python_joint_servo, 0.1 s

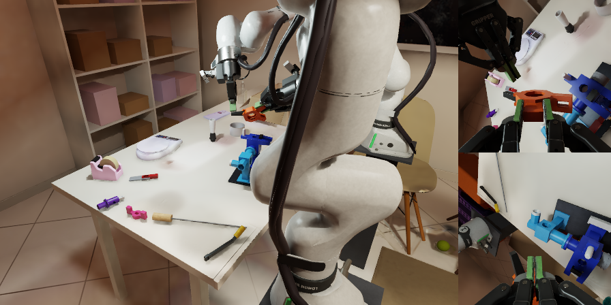R joints 6 38 46 -84 9 116 14, 452 75 274, -36 44 -82, 37 -74 -56, 0. L joints -68 -7 -1 -139 77 125 -73, 347 55 290, 85 3 -52, -37 -68 -63, 24. Camera -104 936 642, 49 -73 -48, -83 -55 -1
right.servo_j([0.108, 0.668, 0.805, -1.465, 0.161, 2.022, 0.243])
right.gripper.move(0.000)
left.servo_j([-1.184, -0.122, -0.010, -2.427, 1.338, 2.174, -1.269])
left.gripper.move(0.024)

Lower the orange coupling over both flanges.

left.servo_j([-1.184, -0.113, -0.016, -2.414, 1.335, 2.161, -1.252])
left.gripper.move(0.000)
